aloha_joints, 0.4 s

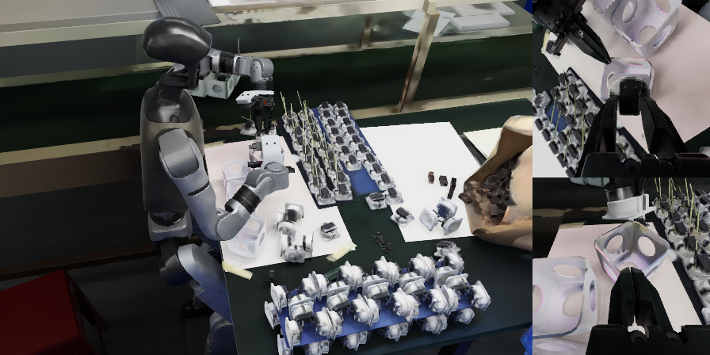R joints -27 -19 25 -16 2 37 59, 232 50 83, 7 89 -45, 100 -8 1, 0. L joints -52 76 -43 2 -19 -33 -79, 234 133 129, -8 -56 -83, -66 65 -37, 22. Camera 21 -893 933, 16 71 -69, 98 -21 1
[-0.901, 1.326, -0.743, 0.042, -0.329, -0.583, -1.375, 0.26, -0.471, -0.329, 0.433, -0.280, 0.030, 0.642, 1.025, 0.00]

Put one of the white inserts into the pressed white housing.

[-1.017, 1.271, -0.803, -0.076, -0.194, -0.465, -1.380, 0.11, -0.470, -0.335, 0.438, -0.273, 0.022, 0.656, 1.023, 0.00]
